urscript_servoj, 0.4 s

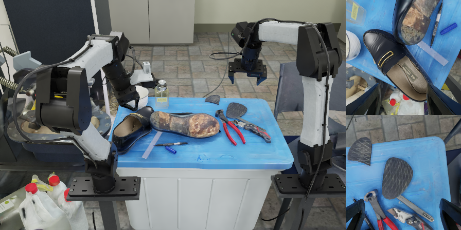R joints 22 107 93 -59 11 29, 403 -182 150, 34 -7 -94, -16 -99 1, 92. L joints -11 61 58 -65 10 59, 218 236 179, 32 -25 -92, -92 -33 -23, 57. Camera -613 120 702, 82 -2 -57, -2 -100 0
servoj([0.3844, 1.8646, 1.6312, -1.0310, 0.1867, 0.5081]) # right
rq_move(17) # right
servoj([-0.1934, 1.0680, 1.0122, -1.1428, 0.1801, 1.0373]) # left
rq_move(106) # left

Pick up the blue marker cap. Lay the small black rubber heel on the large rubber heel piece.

servoj([0.5011, 2.3513, 2.1130, -1.1155, 0.2441, 0.7553]) # right
rq_move(36) # right
servoj([-0.5181, 1.1566, 0.8237, -0.9326, 0.1629, 1.4389]) # left
rq_move(162) # left
